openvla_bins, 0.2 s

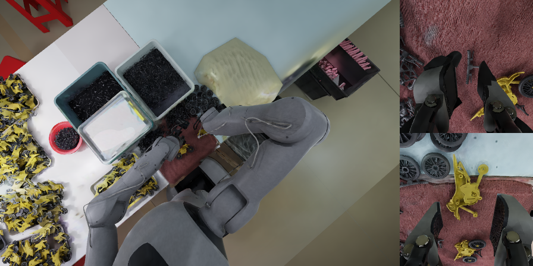R 62 -35 856, 1 4 100, 67 74 -4, 49. L -111 21 880, 14 -20 97, 87 49 -3, 15. Camera 930, 0 -5 -100

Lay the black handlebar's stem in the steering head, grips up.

128 128 128 128 128 128 106 128 128 133 128 128 128 31
